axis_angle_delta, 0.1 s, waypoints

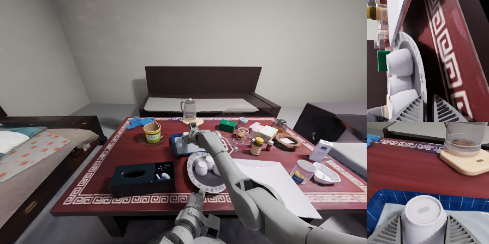R 795 -3 62, 79 23 -57, 28 -96 0, 62. L 404 -80 32, 82 -38 -42, -38 18 -91, 11. Base. Camera 36 24 624, 87 0 -50, 1 -100 1

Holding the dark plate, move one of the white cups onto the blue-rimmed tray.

right position: 0.1 0.7 0.0; gripper: 5.7
left position: 0.0 0.0 0.0; rotation: -0.30 -0.09 0.95 0.7; gripper: 0.6
base: -0.1 0.0 0.0
